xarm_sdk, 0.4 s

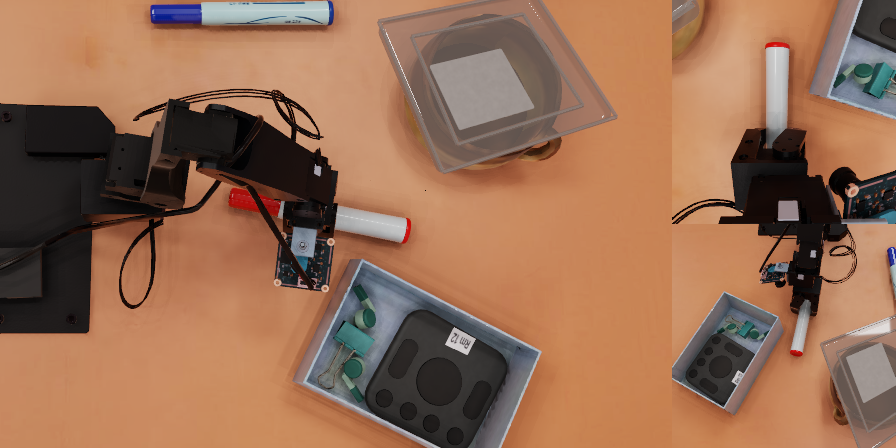R 105 -25 15, 19 -5 -98, -20 -98 1, 17. Camera -23 -113 704, 21 12 -97, 98 -5 20
arm.set_servo_cartesian([104.8, -24.7, 14.9, 179.6, -11.3, -11.5])
arm.set_gripper_position(188)

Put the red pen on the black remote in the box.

arm.set_servo_cartesian([105.1, -26.2, 32.2, 179.5, -6.7, -11.5])
arm.set_gripper_position(0)
